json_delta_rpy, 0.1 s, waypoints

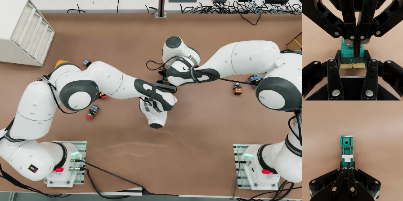R 459 -54 44, 0 -1 -100, -21 -98 1, 0. L 461 -48 22, 91 -19 -36, -20 -98 -1, 46. Camera -28 34 1057, 32 2 -95, 1 -100 -2

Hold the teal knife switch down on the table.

{"right": {"position": {"x": 8.2, "y": 2.7, "z": -2.3}, "rotation": {"roll": 0.1, "pitch": 0.4, "yaw": 0.5}}, "left": {"position": {"x": -7.7, "y": 4.1, "z": -26.1}, "rotation": {"roll": 0.1, "pitch": 3.3, "yaw": 0.1}, "grip": 0.06}}
